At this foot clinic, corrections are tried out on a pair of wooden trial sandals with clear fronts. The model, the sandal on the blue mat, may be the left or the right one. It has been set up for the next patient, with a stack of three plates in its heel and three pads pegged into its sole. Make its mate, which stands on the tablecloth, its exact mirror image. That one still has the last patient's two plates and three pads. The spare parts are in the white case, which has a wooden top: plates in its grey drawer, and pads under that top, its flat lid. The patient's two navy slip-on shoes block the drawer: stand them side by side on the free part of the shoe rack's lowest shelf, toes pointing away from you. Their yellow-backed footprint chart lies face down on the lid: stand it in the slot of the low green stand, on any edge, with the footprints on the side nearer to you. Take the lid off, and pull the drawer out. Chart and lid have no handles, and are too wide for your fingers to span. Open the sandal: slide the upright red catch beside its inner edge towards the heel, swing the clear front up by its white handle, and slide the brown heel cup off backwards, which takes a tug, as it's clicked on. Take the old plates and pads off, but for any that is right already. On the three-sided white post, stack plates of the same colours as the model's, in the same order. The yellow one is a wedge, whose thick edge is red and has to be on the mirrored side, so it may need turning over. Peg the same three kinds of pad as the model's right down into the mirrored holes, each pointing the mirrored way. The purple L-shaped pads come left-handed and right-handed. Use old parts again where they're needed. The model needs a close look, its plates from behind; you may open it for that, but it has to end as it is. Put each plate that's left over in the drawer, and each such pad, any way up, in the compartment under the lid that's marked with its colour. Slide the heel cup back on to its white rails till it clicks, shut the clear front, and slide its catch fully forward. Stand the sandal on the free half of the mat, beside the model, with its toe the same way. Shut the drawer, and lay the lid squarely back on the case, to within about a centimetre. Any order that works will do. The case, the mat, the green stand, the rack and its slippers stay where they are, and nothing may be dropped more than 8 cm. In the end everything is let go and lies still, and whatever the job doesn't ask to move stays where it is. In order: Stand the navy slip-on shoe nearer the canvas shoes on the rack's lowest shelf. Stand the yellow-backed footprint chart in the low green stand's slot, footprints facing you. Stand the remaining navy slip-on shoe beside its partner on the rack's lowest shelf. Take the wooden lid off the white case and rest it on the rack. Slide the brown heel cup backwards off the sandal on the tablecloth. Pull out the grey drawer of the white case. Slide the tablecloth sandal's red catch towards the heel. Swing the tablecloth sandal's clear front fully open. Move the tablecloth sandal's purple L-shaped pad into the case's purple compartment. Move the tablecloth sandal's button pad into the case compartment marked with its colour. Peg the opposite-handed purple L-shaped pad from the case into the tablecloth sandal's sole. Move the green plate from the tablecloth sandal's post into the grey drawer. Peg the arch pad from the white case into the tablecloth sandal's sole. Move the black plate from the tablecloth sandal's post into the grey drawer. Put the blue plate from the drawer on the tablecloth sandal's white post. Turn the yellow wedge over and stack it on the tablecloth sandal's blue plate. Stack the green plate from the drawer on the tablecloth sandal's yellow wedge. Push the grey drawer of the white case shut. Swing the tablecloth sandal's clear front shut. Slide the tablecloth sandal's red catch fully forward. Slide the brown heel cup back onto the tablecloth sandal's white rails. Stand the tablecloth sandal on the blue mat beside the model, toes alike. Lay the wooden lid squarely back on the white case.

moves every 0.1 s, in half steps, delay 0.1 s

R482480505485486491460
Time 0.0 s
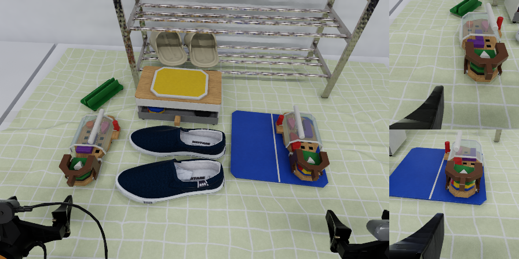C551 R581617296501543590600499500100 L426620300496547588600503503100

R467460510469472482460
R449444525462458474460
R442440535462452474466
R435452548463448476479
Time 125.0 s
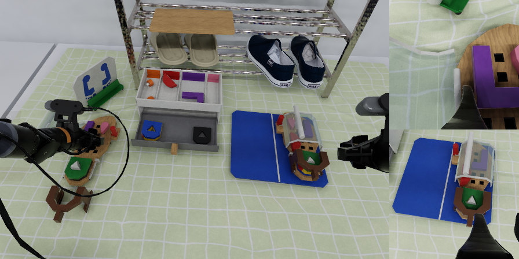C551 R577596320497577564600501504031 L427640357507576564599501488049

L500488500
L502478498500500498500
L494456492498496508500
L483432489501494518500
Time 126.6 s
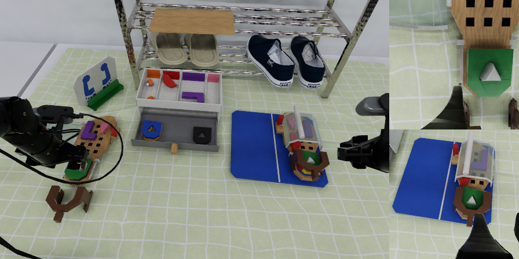C551 R577596320497577564600501504031 L427629327502598518599500490067

L500490506
L500490506
L500492504
L500494502
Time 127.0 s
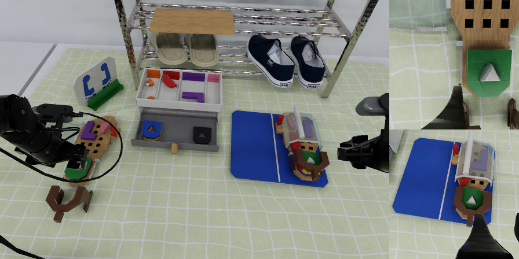C551 R577596320497577564600501504031 L427628327503598518599499489067

hold
hold
L503516510504498502500
L507536520504496504500
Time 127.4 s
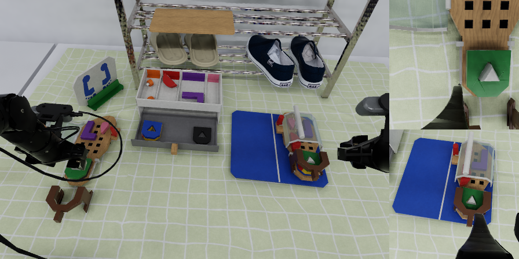C551 R577596320497577564600501504031 L427628328503598518599499489067

L507548520504496504500
L505554512
L502540502
L502524500
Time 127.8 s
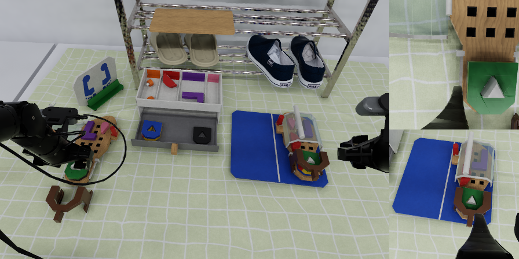C551 R577596320497577564600501504031 L428634330502598520600500492067

L502514500
L502512498
L502512498
L502510498
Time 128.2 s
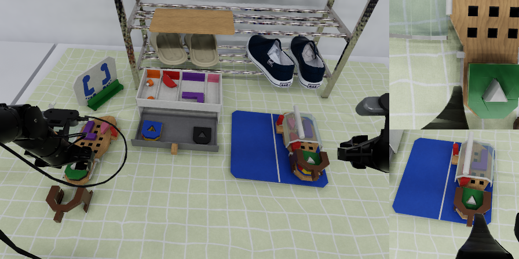C551 R577596320497577564600501504031 L428635330502598521600500492067

L500508498
L500506498
hold
hold
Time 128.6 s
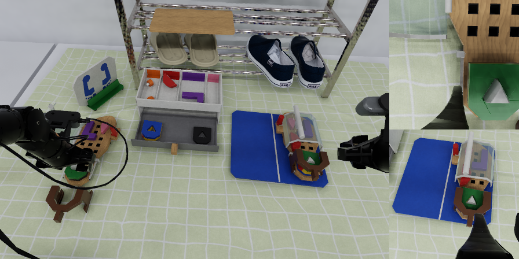C551 R577596320497577564600501504031 L428636330501598520600501492067

hold
hold
L500500500500500500460
L500500500500500500460
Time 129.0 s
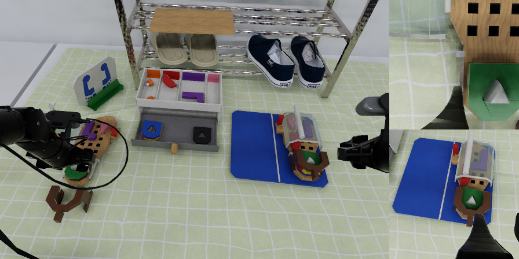C551 R577596320497577564600501504031 L428636330501598520600501491060

L500500500500500500460
L500500500500500500460
L500500500500500500460
L500500500500500500460
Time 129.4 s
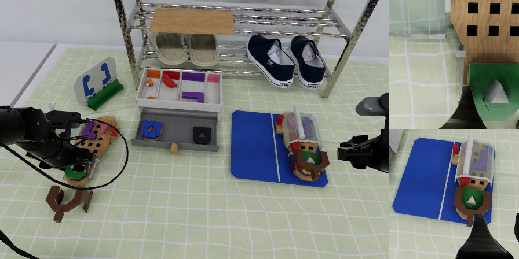C551 R577596320497577564600501504031 L428636330501598520600501491051

L500486500
L500472500
L500462500
L500452502
L500464500
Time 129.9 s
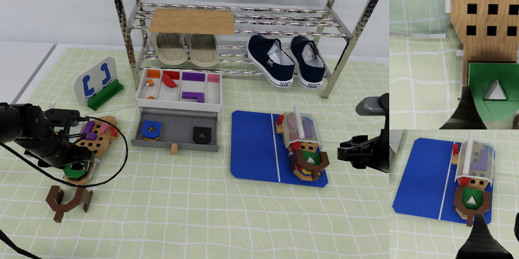C551 R577596320497577564600501504031 L428633330501598519600501491051

L500476500
L500484500
L500486502
L500486504
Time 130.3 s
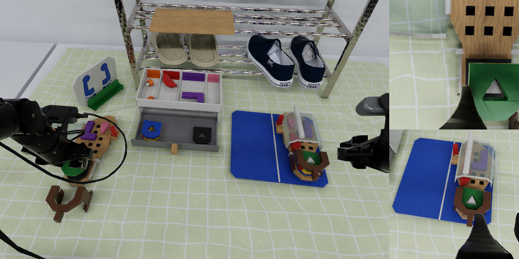C551 R577596320497577564600501504031 L428631330501598519600501491051

L500486504
L500490502
L500494500
hold
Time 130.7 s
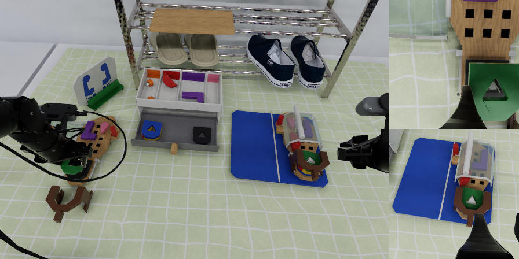C551 R577596320497577564600501504031 L428630330501598520600501491051

hold
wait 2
L513484517
L526470535
L558472565
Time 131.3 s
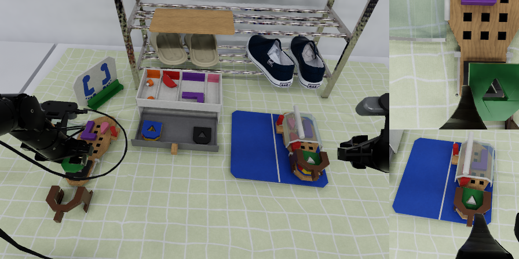C551 R577596320497577564600501504031 L429628332501598521600501491051

L583484585496500498490
L605498590
L615504585
L625512575
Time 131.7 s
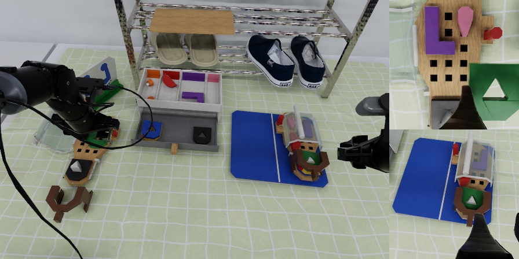C551 R577596320497577564600501504031 L444624346502598521600501490051

L630516565498496500490
L635520552
L637524542500496500490
L636528530500494500490
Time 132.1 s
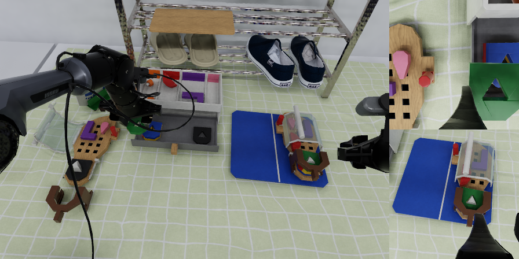C551 R577596320497577564600501504031 L466625358501598521600501491051

L631532520
L595546511500496502490
L560558503
L524558501
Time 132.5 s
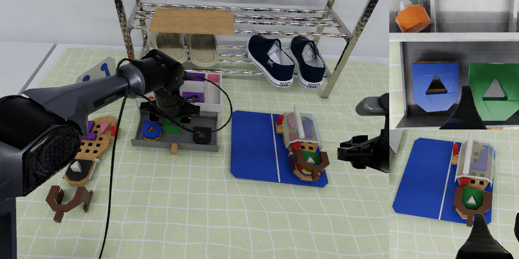C551 R577596320497577564600501504031 L487630361501598522600501492051

L510552505
L502534508
L500524504
L500516500
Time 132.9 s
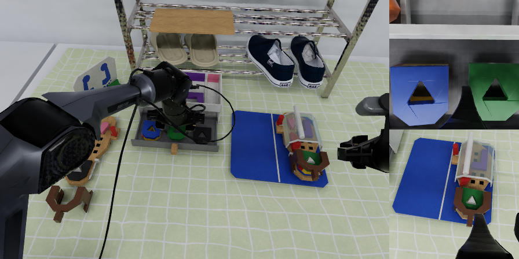C551 R577596320497577564600501504031 L489636362500598522600502493051

L498514500
L498514500
L498512500
L500508500
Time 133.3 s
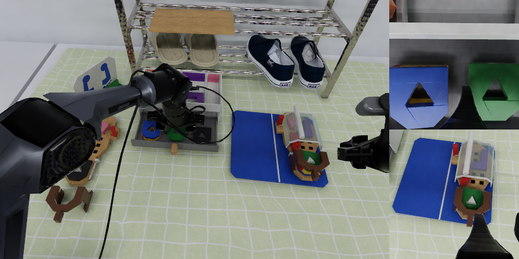C551 R577596320497577564600501504031 L489637362500598522600502493051

hold
hold
hold
L500500500500498500514
L498500500500498500512
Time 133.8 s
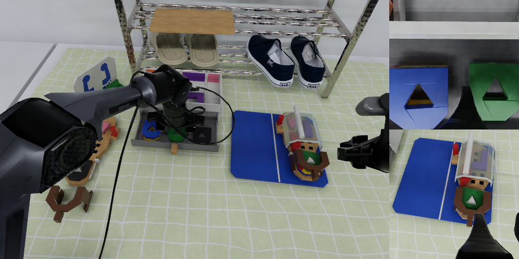C551 R577596320497577564600501504031 L489638362500598522600502493051

L500502500500500500509
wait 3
L500470500500500498500
L498444500502498498500
L497402514509490487500
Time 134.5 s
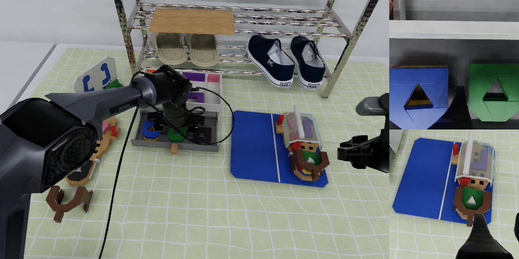C551 R577596320497577564600501504031 L489638362500597522600502494061

L498368528519482477500
L493364554524468465500
L484376573525454454500
L475402588521446449500
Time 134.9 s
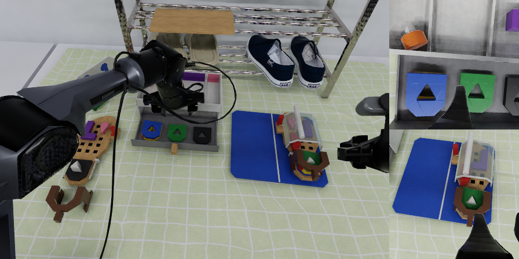C551 R577596320497577564600501504031 L489620367507594532600491503061

L471418596519442445500
L466440602515440445471
L460464604511440445471
L465510582502452460483
